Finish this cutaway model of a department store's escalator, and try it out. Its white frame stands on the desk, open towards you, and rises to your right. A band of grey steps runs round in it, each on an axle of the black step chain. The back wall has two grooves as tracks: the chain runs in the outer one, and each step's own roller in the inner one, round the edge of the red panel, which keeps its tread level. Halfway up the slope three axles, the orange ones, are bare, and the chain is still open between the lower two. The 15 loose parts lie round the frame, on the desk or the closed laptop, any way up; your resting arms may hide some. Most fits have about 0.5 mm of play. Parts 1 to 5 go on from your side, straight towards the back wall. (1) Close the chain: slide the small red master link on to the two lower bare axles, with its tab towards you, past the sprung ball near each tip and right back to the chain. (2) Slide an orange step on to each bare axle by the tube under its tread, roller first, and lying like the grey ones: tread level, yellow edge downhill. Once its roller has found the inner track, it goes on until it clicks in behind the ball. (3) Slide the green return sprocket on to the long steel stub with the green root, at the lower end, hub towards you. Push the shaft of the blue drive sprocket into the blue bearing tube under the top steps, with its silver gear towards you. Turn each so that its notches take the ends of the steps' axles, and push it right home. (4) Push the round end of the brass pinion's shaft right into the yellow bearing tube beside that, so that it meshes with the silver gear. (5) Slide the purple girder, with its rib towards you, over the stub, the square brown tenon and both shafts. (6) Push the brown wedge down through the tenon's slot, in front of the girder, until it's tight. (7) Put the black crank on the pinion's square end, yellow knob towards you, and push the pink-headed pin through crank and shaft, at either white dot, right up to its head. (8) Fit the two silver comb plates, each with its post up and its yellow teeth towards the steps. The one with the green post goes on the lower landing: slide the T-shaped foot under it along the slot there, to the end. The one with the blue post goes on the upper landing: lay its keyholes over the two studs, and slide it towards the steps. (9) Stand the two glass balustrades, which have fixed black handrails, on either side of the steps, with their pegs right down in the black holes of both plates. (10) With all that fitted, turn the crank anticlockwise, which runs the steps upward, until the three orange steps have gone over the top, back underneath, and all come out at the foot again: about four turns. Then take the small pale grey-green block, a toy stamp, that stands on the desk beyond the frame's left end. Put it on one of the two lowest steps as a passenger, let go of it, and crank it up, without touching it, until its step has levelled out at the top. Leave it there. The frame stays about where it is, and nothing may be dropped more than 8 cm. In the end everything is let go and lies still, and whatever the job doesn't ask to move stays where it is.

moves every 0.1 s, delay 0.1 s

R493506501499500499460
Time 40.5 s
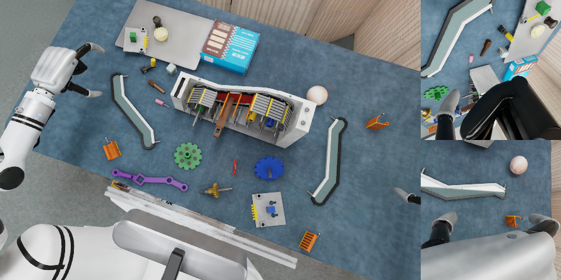C575 R612633268477581554529453583098e601562187 L428641332568569525514455588095e378573264

R486512501498500499460
R477518502494500499460
R475523502491500497467
R479517503494500499484
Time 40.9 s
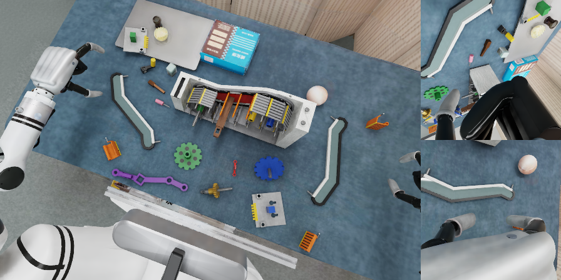C575 R604640269481586547527458587025e602564188 L428641332568569525514455588095e378573264

R479517503493500499500
R476521503490499497500
R472522503490499498500
R472522503490499497500
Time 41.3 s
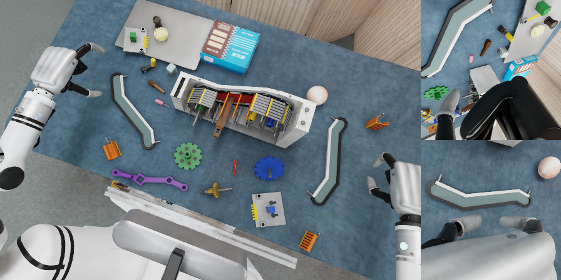C575 R596648269486592536524468591024e602568190 L428641332568569525514455588095e378573264

R471523503490499497500
R471522504490499498500
R472523503490499498500
R471523504490498498500
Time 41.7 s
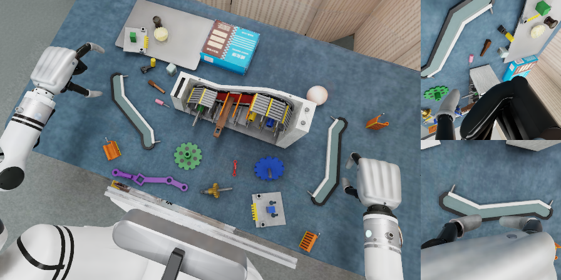C575 R585658269493597521520480596024e601575195 L428641332568569525514455588095e378573264

R472522504491498498500
R472521505491498498500
R471522504490498498500
R471521504491498498500
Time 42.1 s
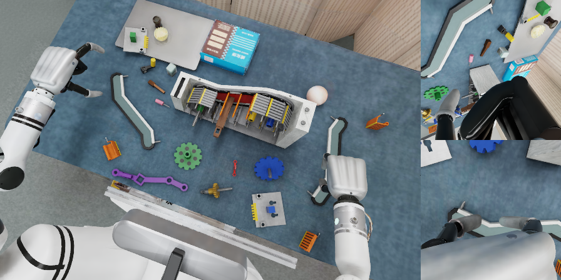C575 R574667270498600507516494599024e599584202 L428641332568569525514455588095e378573264

R476522503494499499500
R481521503497499500500
R486519502497499499500
R492510501
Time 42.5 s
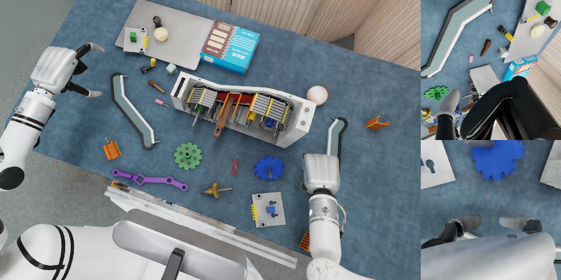C575 R566676271500600500514500599024e595593208 L428641332568569525514455588095e378573264

R497509501
R501511501
R499512500
R499510500
